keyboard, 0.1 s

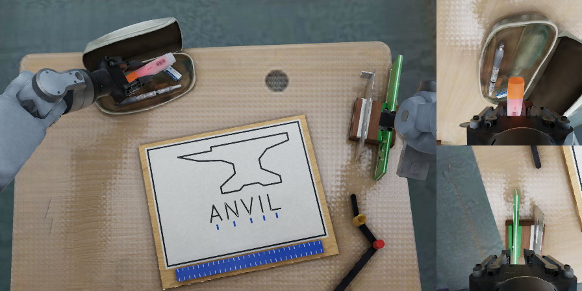R 338 1212 403, 7 95 31, -98 0 21, 22. L -145 1260 534, 56 68 47, -50 -17 85, 25. Camera 1324, 0 96 29, 100 0 0

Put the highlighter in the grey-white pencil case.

L> a7 s1 x11
